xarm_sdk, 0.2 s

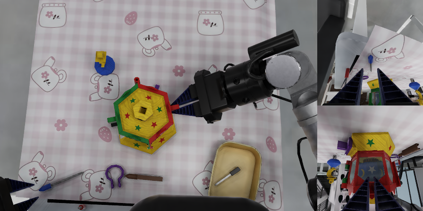R 340 -17 113, -17 75 -64, -97 -22 0, 11. L 132 327 52, 23 -43 -88, 91 41 4, 31. Camera 162 15 968, 21 1 -98, 3 -100 0
right.set_servo_cartesian([340.1, -17.1, 113.0, 179.8, 50.1, -77.3])
right.set_gripper_position(90)
left.set_servo_cartesian([132.5, 327.5, 51.6, 177.5, 28.7, 112.8])
left.set_gripper_position(258)

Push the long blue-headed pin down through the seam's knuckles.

right.set_servo_cartesian([340.1, -17.4, 113.0, 179.8, 50.1, -77.3])
right.set_gripper_position(0)
left.set_servo_cartesian([133.7, 326.1, 47.6, 177.4, 28.6, 112.7])
left.set_gripper_position(268)
